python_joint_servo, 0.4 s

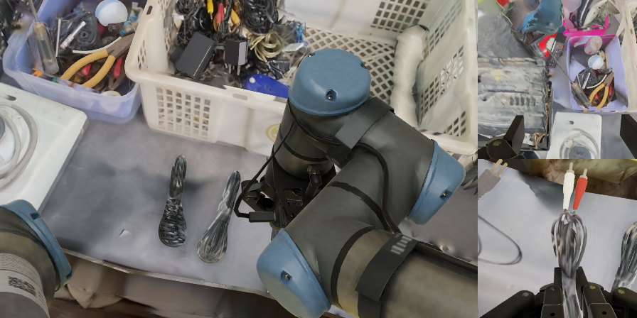R joints -32 -88 -133 -54 95 -138, 282 -87 72, -12 -4 -99, -26 97 0, 15. L joints -44 -54 -110 -85 70 40, 376 395 435, 49 0 -87, 1 -100 1, 88. Camera -1 1 797, 44 -1 -90, 21 -97 12
right.servo_j([-0.559, -1.531, -2.330, -0.947, 1.654, -2.408])
right.gripper.move(0.015)
left.servo_j([-0.775, -0.941, -1.922, -1.476, 1.218, 0.699])
left.gripper.move(0.088)

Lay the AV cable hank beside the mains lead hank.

right.servo_j([-0.632, -1.624, -2.386, -0.791, 1.677, -2.275])
right.gripper.move(0.000)
